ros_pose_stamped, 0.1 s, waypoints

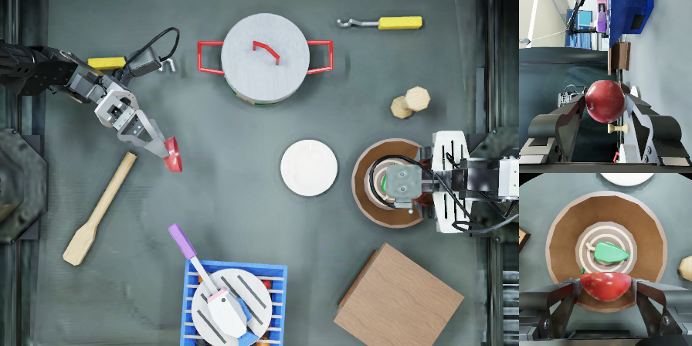R 4 -278 58, -1 20 -98, 100 1 0, 57. L 51 140 101, -60 -80 1, -1 -1 -100, 50. Camera -2 -3 844, 3 -1 -100, 0 -100 1
right_pose: {position: {x: 0.0038, y: -0.2782, z: 0.0580}, orientation: {x: -0.700, y: -0.707, z: -0.069, w: 0.072}}
right_gripper: {position: 0.0571}
left_pose: {position: {x: 0.0513, y: 0.1399, z: 0.1014}, orientation: {x: -0.221, y: -0.668, z: 0.675, w: 0.224}}
left_gripper: {position: 0.0495}

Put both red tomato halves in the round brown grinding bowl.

right_pose: {position: {x: 0.0041, y: -0.2867, z: 0.0410}, orientation: {x: -0.700, y: -0.710, z: -0.055, w: 0.059}}
right_gripper: {position: 0.0160}
left_pose: {position: {x: 0.0518, y: 0.1399, z: 0.1015}, orientation: {x: -0.221, y: -0.668, z: 0.675, w: 0.224}}
left_gripper: {position: 0.0107}
